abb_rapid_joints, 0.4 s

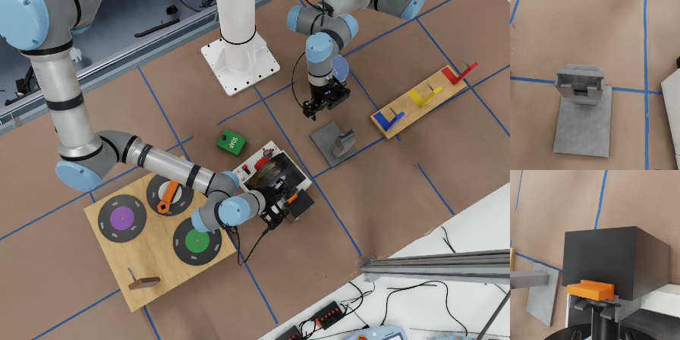R joints 57 -53 72 -39 149 62, 605 -175 179, -7 55 -83, 18 -81 -55, 44. L joints -29 -132 -114 -71 -92 -76, 445 100 220, 31 5 -95, 10 -99 -2, 87. Camera 787 -377 1445, -22 13 -97, 50 86 0
T_ROB_R: MoveAbsJ [57.3,-52.8,72.0,-39.2,148.5,62.5], vmax, fine, tool0;
T_ROB_R: g_MoveTo 44.1;
T_ROB_L: MoveAbsJ [-29.1,-132.2,-114.0,-70.9,-91.8,-75.5], vmax, fine, tool0;
T_ROB_L: g_MoveTo 87.0;

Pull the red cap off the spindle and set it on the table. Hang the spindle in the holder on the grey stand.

T_ROB_R: MoveAbsJ [56.9,-53.1,71.3,-36.5,147.9,66.0], vmax, fine, tool0;
T_ROB_R: g_MoveTo 50.1;
T_ROB_L: MoveAbsJ [-21.5,-150.9,-93.0,-73.7,-82.3,-82.7], vmax, fine, tool0;
